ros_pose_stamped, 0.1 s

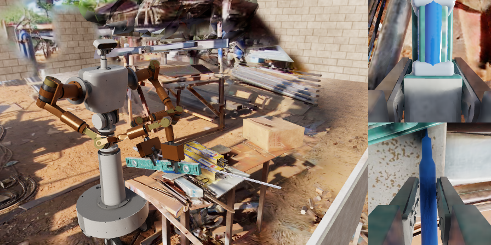R 700 -95 77, 24 -7 -97, 93 -27 25, 11. L 512 -41 38, 53 -7 -84, -4 -100 6, 25. Base. Camera 1532 -1159 850, -55 76 -34, 81 59 0
right_pose: {position: {x: 0.6997, y: -0.0952, z: 0.0772}, orientation: {x: 0.793, y: 0.597, z: 0.073, w: 0.101}}
right_gripper: {position: 0.0107}
left_pose: {position: {x: 0.5122, y: -0.0409, z: 0.0380}, orientation: {x: 0.960, y: -0.008, z: 0.278, w: 0.035}}
left_gripper: {position: 0.0248}
base: {forward: 0.0000, left: 0.0000, turn_left: 0.000}

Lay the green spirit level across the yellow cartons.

right_pose: {position: {x: 0.6966, y: -0.0994, z: 0.0829}, orientation: {x: 0.793, y: 0.597, z: 0.075, w: 0.099}}
right_gripper: {position: 0.0000}
left_pose: {position: {x: 0.5116, y: -0.0418, z: 0.0379}, orientation: {x: 0.960, y: -0.014, z: 0.278, w: 0.035}}
left_gripper: {position: 0.0000}
base: {forward: 0.0000, left: 0.0000, turn_left: 0.001}
